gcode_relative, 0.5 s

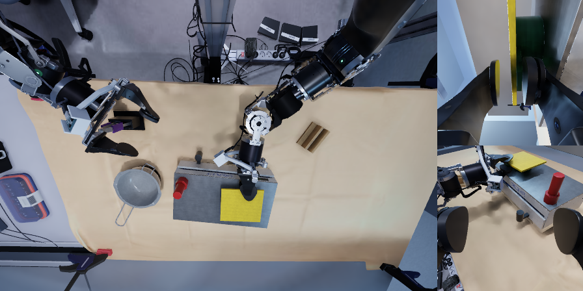R 250 -164 198, 63 77 -14, 77 -63 -1, 89. L 428 72 134, 99 -12 2, 2 0 -100, 22. Camera 148 1 553, 32 -2 -95, 0 100 -2

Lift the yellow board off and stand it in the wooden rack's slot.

T1 G91 G1 X0.0 Y0.0 Z0.0 A0.0 B0.0 C0.0 S89.0
T2 G91 G1 X-6.6 Y-40.7 Z4.2 A-0.5 B-0.6 C1.4 S23.2
